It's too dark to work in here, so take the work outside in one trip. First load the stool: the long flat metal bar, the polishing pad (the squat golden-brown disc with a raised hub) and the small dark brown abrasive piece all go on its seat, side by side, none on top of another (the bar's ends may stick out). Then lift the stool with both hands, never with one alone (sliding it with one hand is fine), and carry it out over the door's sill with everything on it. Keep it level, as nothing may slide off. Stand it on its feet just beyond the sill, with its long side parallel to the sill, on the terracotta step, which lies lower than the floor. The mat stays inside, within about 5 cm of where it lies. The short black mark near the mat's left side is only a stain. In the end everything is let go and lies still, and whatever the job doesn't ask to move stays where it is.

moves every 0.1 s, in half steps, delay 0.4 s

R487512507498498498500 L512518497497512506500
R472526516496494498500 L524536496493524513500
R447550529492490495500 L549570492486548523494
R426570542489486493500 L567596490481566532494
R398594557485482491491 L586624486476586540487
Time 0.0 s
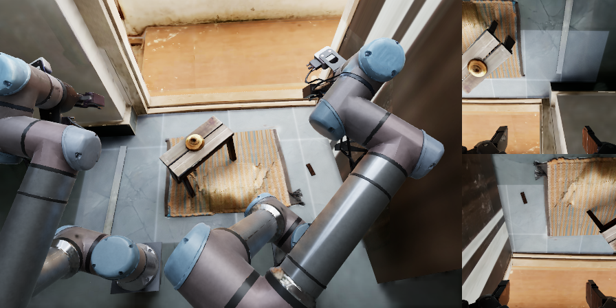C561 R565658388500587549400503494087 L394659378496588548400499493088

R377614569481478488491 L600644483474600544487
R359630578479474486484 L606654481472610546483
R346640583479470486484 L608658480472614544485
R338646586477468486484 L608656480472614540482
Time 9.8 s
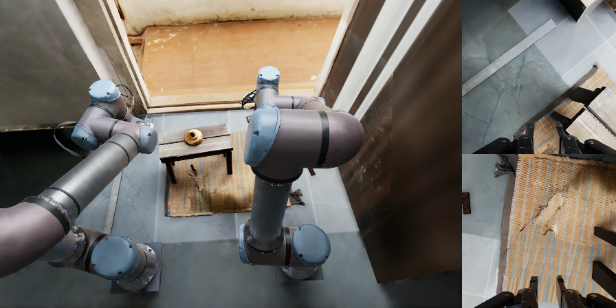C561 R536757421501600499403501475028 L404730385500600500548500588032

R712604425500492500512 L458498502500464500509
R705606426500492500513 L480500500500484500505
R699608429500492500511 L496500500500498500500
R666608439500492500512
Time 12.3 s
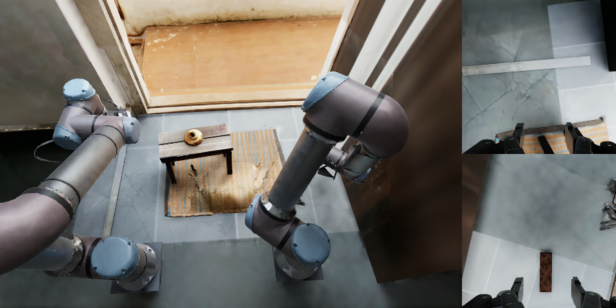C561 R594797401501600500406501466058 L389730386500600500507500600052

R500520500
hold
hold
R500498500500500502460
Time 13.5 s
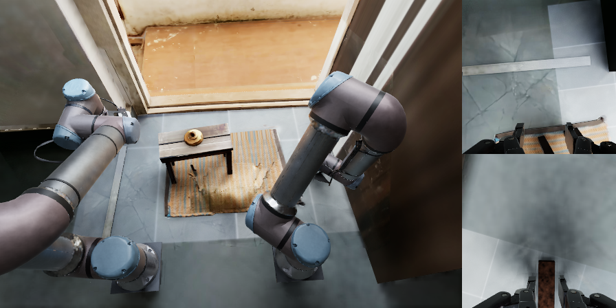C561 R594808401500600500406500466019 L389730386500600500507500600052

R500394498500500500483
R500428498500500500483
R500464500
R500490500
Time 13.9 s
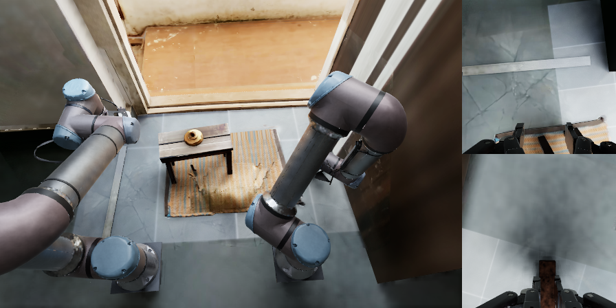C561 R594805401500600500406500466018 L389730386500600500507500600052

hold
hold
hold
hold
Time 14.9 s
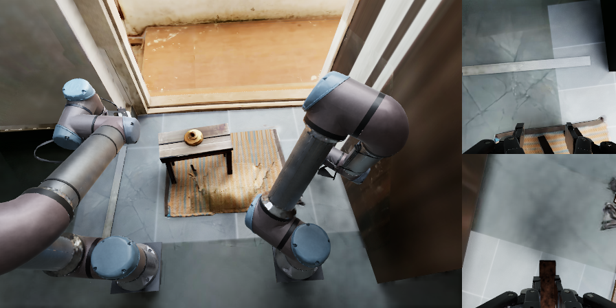C561 R594796401500600500406500466018 L389730386500600500507500600052

R500470500
R500442500
R500392500
R500350498
R500308498
R500276498
R500258498
R498250498
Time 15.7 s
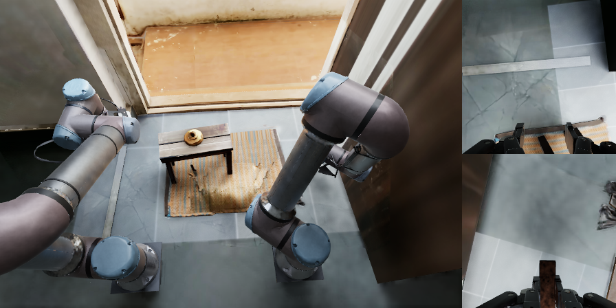C561 R594788402500600500406500466018 L389730386500600500507500600052

R494250495
R492252495
R468260497500490500490
R446270497500482500490
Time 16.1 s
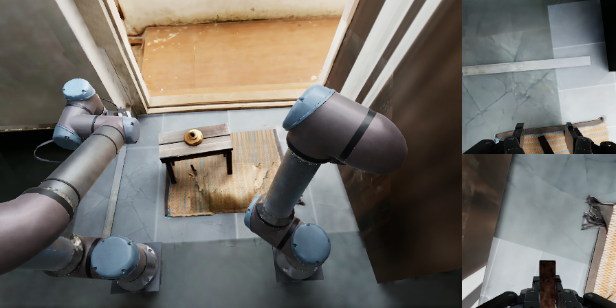C561 R595761402500600500406500466018 L389730386500600500507500600052

R388310500500462500490
R337348501500444500490
R293412504500428500490
R263464505500418500490
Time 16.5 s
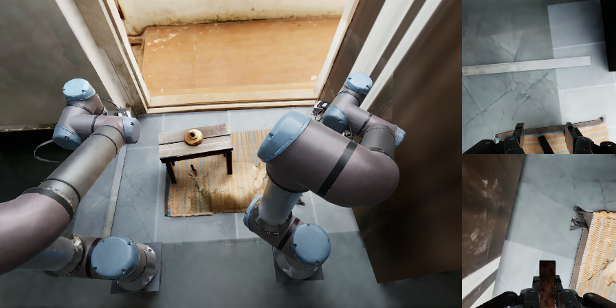C561 R593732402500600500407500464018 L389730386500600500507500600052

R252496506500414500490
R251510504500414500490
R255514502500414500490
R259510503500416500490
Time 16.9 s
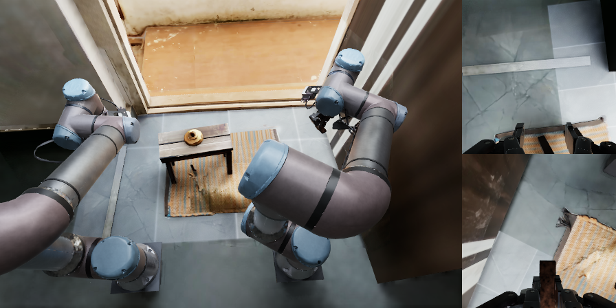C561 R573716403500600500418500443018 L389730386500600500507500600052

R261508503500416500490
R262502507500418500490
R262500507500418500490
R262500507500418500490
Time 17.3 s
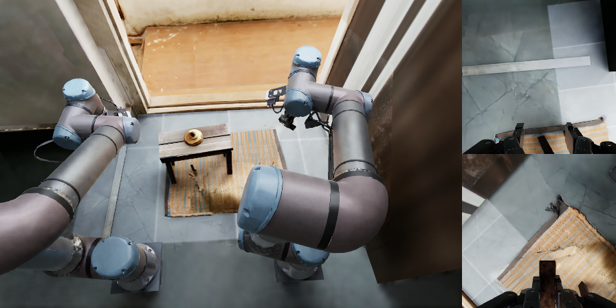C561 R543717404500600500443500418018 L389730386500600500507500600052

R265506505500418500490
R267514505500418500490
R285552505500424500490
R301586504500430500490
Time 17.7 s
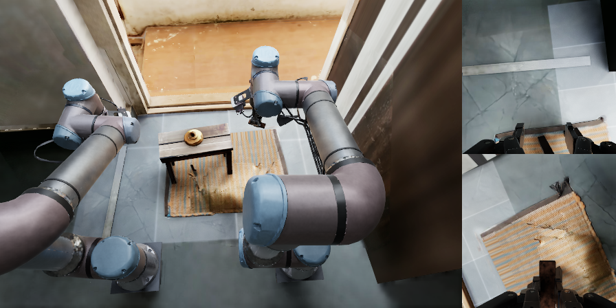C561 R518717405500600500470500405018 L389730386500600500507500600052

R351648503500448500490
R396698501500464500490
R452712498500484500490
R493714493500498500490
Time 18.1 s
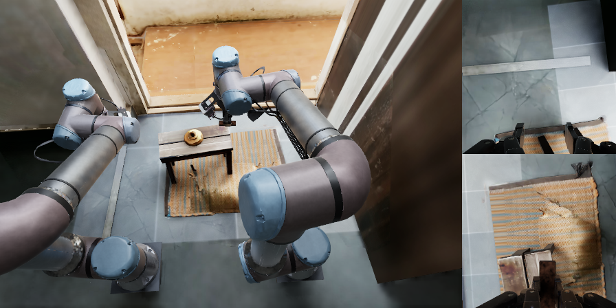C561 R488721406500600500507500400018 L389730386500600500507500600052

R511662493
R515612493
R514564495
R509534495
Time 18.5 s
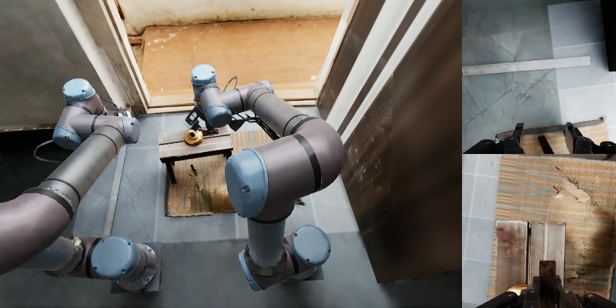C561 R476743407500600500521500402018 L389730386500600500507500600052

R506514497
R504504496
hold
hold
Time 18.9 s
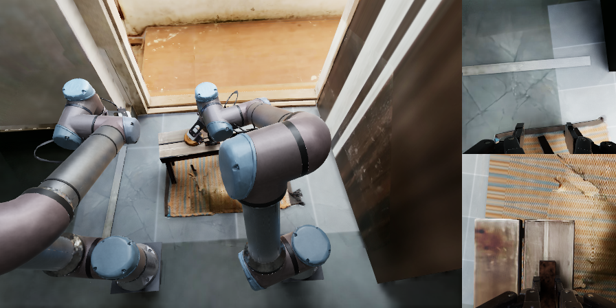C561 R478756406500600500519500402018 L389730386500600500507500600052

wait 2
R500500498500500500519
R500498500500500500519
R496472502500498500519
R490446503500496500519
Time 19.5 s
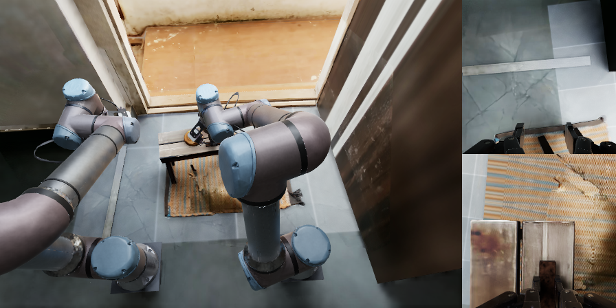C561 R478757406500600500519500402018 L389730386500600500507500600052

R467406511500486500516
R444372517500476500500
R405362528500460500515
R374360537500446500515
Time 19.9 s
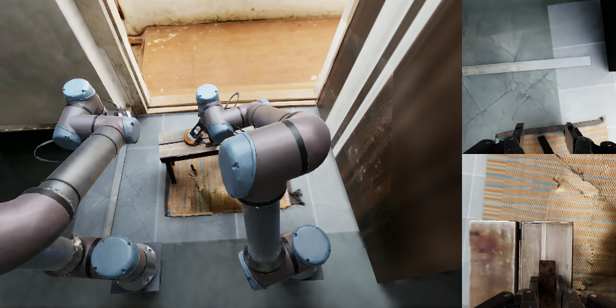C561 R478756406500600500519500402031 L389730386500600500507500600052

R368398538502444500526
R370438537500444500525
R407494526500462500521
R442536515500476500519
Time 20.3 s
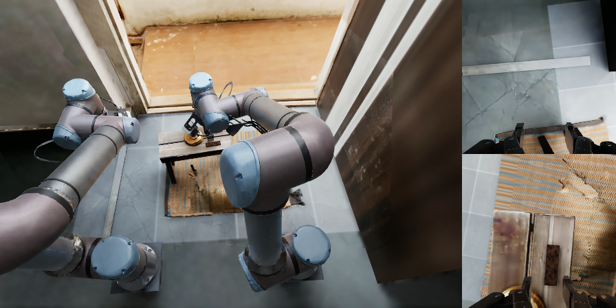C561 R472743408500600500528500404040 L389730386500600500507500600052

R477538506500490500507
R498528500500500500505
R506516499
R506508497
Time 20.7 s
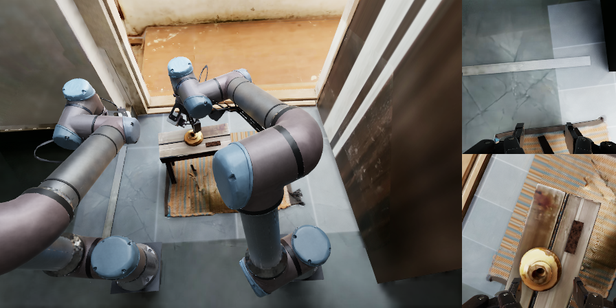C561 R457734412500600500549500413065 L389730386500600500507500600052

R504504498
hold
hold
hold
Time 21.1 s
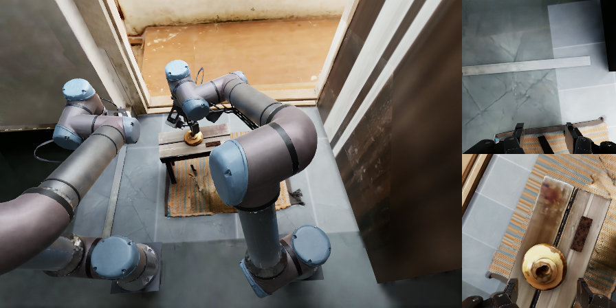C561 R456738412500600500549500413070 L389730386500600500507500600052

hold
R500526502
R500552504
R500582504
R500608502
R500600502
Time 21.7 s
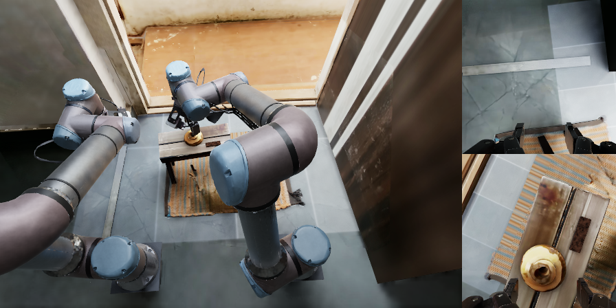C561 R457738412500600500549500413070 L389730386500600500507500600052

R500586500
R500552498
R500522498
R500506498
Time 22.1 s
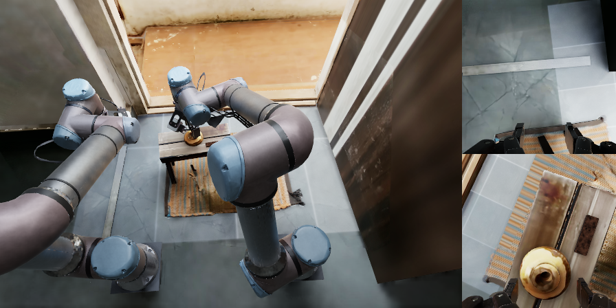C561 R456746413500600500548500413070 L389730386500600500507500600052

hold
R500500498500500500460
R500500498500500500460
R500500500500500500460
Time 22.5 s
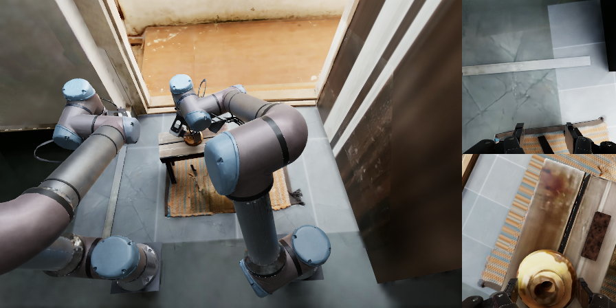C561 R456753413500600500548500413070 L389730386500600500507500600052

hold
R500500500500500500464
R500500500500500500480
R500468500500500500480
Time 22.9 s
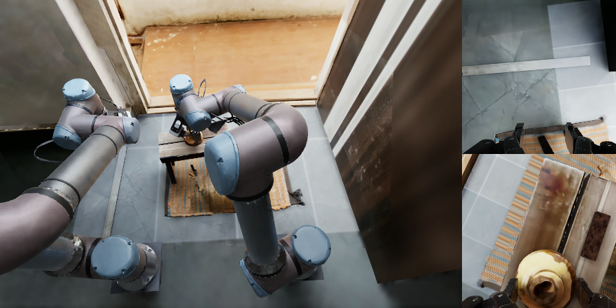C561 R457753413500600500548500412056 L389730386500600500507500600052

R500434500500500500480
R500408500
R500390502
R500424500
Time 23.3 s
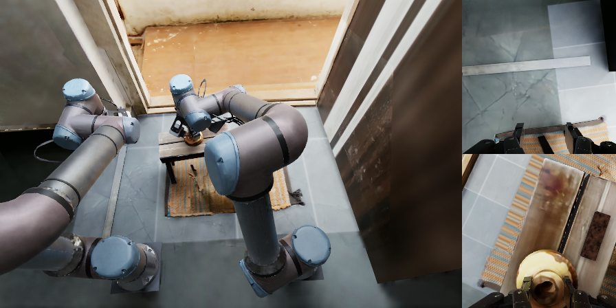C561 R457752413500600500548500412040 L389730386500600500507500600052

R500462500
R500486500
hold
hold
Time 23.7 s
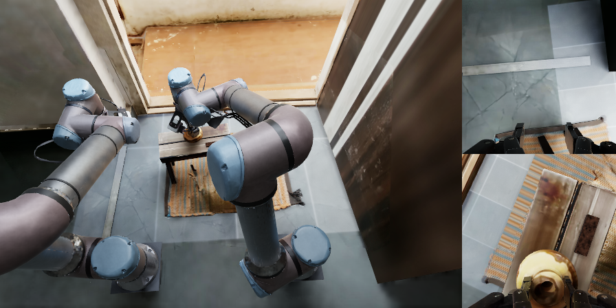C561 R457742412500600500548500412040 L389730386500600500507500600052

hold
R476506482
R453512460
R425532435
R407552415
R417572422
R433586436
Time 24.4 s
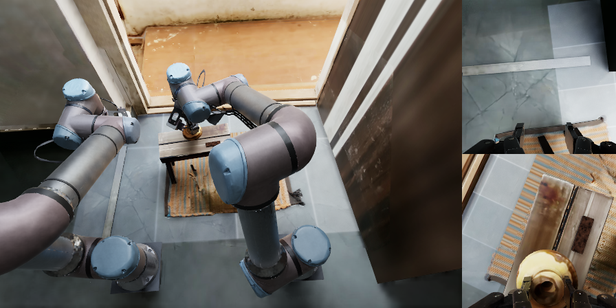C561 R455740412500600501548501412040 L389730386500600500507500600052

R465570465
R491552489
R502530500
R508514503
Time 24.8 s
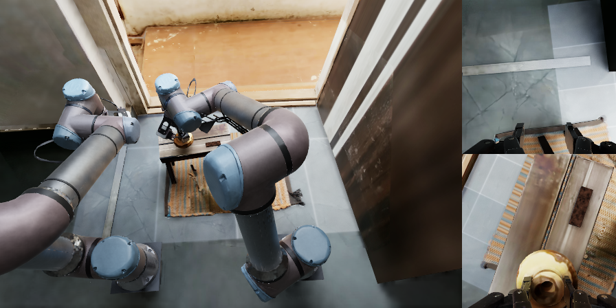C561 R445746403500600501548501412040 L389730386500600500507500600052

R506506503
R504504500
R502504500
hold
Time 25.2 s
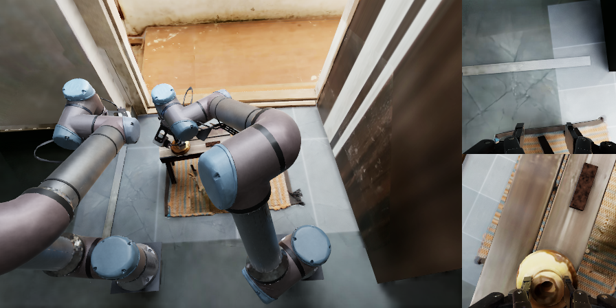C561 R444752401500600501548501412040 L389730386500600500507500600052

hold
hold
hold
hold
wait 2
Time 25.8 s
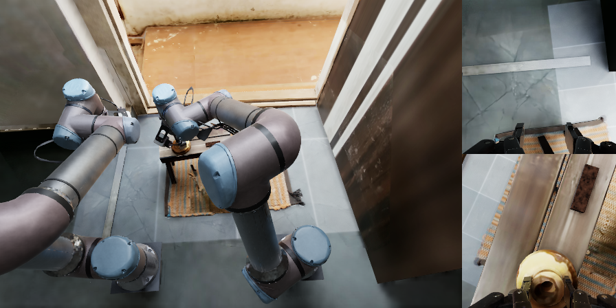C561 R444752402500600501548500412040 L389730386500600500507500600052

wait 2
R500498500500500500519 L492516497500486500500
R500496500500500500519 L485534493500472500500
R500486500500500500519 L469564487500446500500
R500476500502500500519 L456588480500424500500
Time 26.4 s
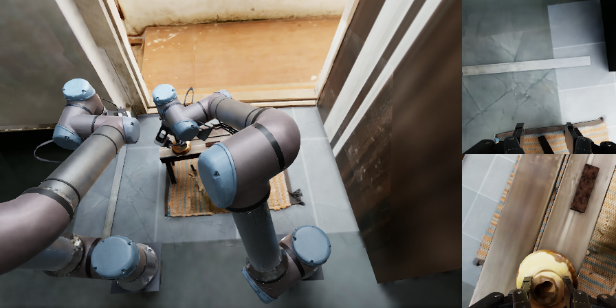C561 R444752402500600500548500412040 L389730386500600500507500600052

R502446502494502499514 L444614475500400500505
R504420502486504499500 L434632470500384500505
R522416504466512499500 L429640468500376500507
R539418508446520497500 L427644465500374500507
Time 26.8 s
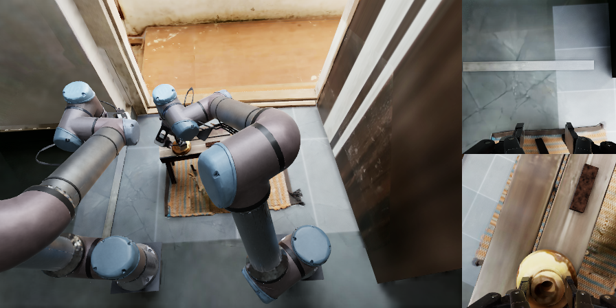C561 R444752401501600500548500412059 L387735385500600500493500600052

R561438512428530500494 L427642465500374500507
R579456515414540500494 L429640466500376500505
R589472516405550504494 L431640466500378500507
R593478518403558507490 L431640466500378500506
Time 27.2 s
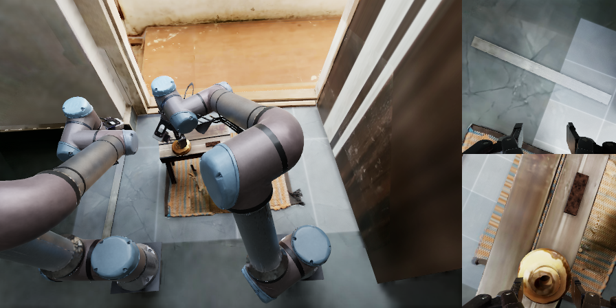C561 R446744402501600491546492412059 L379751382500600500447500585057

R593482520402564513500 L433642466500382500506
R592484522404570516500 L435644468500386500505
R588486524408574520500 L446638471500406500506
R586488524412580522500 L456632476500422500500
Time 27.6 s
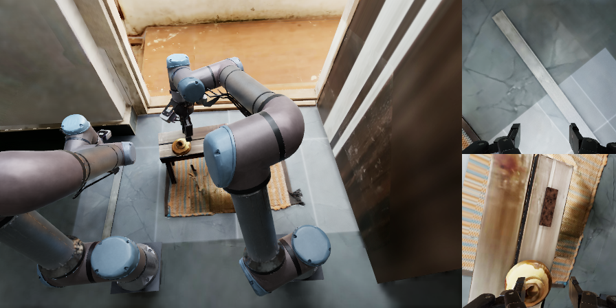C561 R456739403496590456531459414053 L370768378500600500412500547062

R582490525415584525500 L473606484500452500500
R578492527419588525500 L487582491500476500500
R574492527425592527500 L496542496500494500500
R572494527429594528500 L502512500500504500500
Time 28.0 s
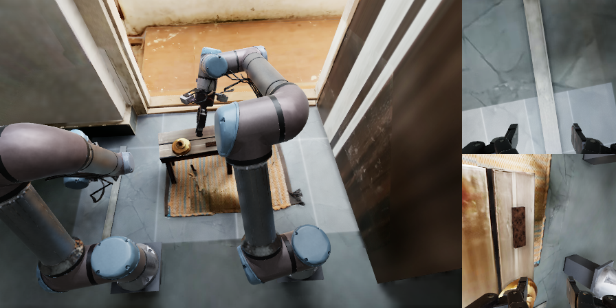C561 R467738405474565429511429431049 L363785375500600500400500505067

R570496528433598526500
R568496528439602527500 L504494500
R566500528446606525500 L504494500
R566502528452610524500 L502496500
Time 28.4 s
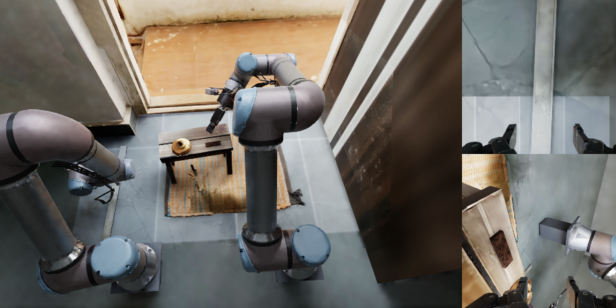C561 R476737408441536428499410456049 L361793374500600500400500495070

R564506528460612521500
R564512528466616517500
R568520530477626514500
R574528531483638513500
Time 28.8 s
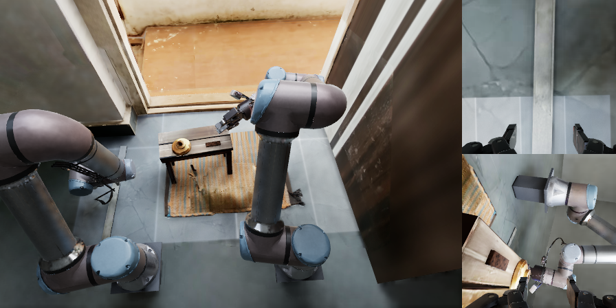C561 R483737411415515449496402479049 L362793374500600500400500497070

R576534531489642509500
R578538529491642505500
R568542522496614504500
R557542515498588502500
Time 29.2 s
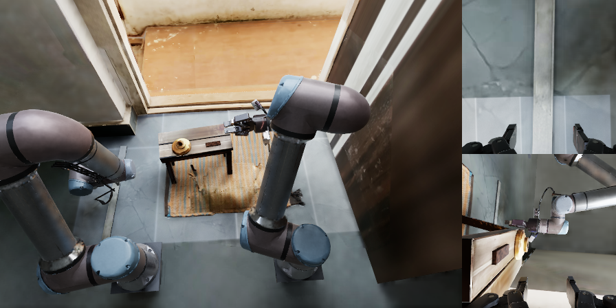C561 R491738415400502501498400497049 L362792374500600500400500497070

R536528505500550500500
R518512500502520500500
R506502499
hold
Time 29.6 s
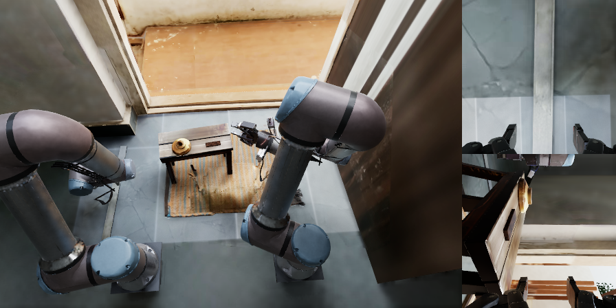C561 R499744419415501553500400501049 L362792374500600500400500497070

hold
hold
hold
hold
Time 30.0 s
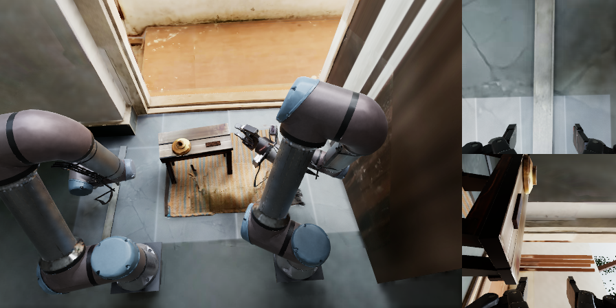C561 R502745419421500561500400500049 L362792374500600500400500497070

hold
hold
L500526500
L500554500
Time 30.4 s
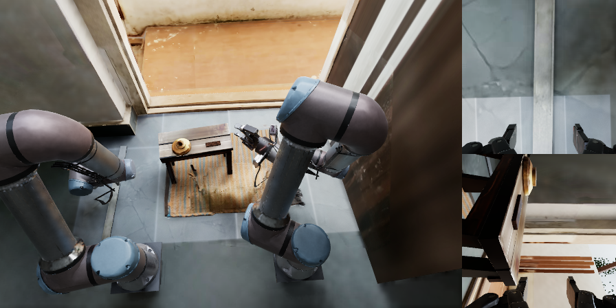C561 R502745419420500560500400500049 L362792374500600500400500497070

L500586500
L500608500
L500600500
L500586500
L500550500
L500518500
